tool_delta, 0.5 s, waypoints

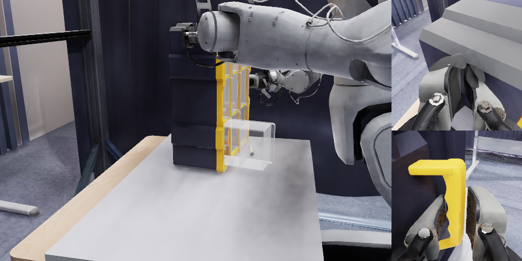R 97 226 1329, -99 -2 -12, -12 0 99, 19. L -3 57 1015, -26 7 96, 96 1 26, 0. Camera 429, 0 29 96, 100 0 0

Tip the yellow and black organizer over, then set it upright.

R570438528503483476481 L470436418504504499500
